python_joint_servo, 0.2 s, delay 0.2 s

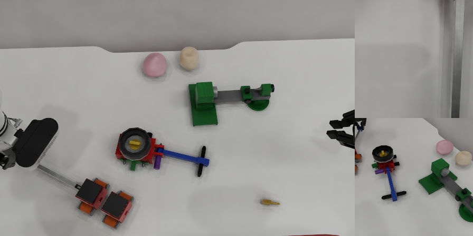R joints 16 63 -117 -72 122 58 -81, 359 -273 191, 30 59 -75, 89 -45 0, 16. L joints -51 -85 156 41 95 51 -81, 394 378 40, 9 15 -98, -87 49 0, 14. Camera 95 37 796, 45 -2 -90, -5 -100 0
right.servo_j([0.285, 1.106, -2.038, -1.250, 2.134, 1.008, -1.421])
right.gripper.move(0.016)
left.servo_j([-0.887, -1.477, 2.729, 0.718, 1.660, 0.892, -1.406])
left.gripper.move(0.014)

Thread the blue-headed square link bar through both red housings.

left.servo_j([-0.888, -1.459, 2.755, 0.811, 1.700, 0.887, -1.504])
left.gripper.move(0.013)
